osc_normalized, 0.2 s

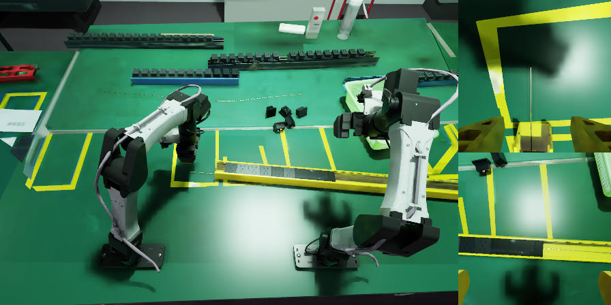R 277 -362 314, 48 -3 -88, -4 -100 1, 94. L 325 143 115, -4 7 -100, 100 -7 -4, 46. Camera -187 7 907, 55 -1 -84, 0 -100 1

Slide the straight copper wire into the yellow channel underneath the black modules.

[0.000, 0.000, 0.000, 0.000, 0.000, 0.000, -1.00, 0.001, -0.004, -0.003, -0.003, 0.007, -0.002, 0.00]
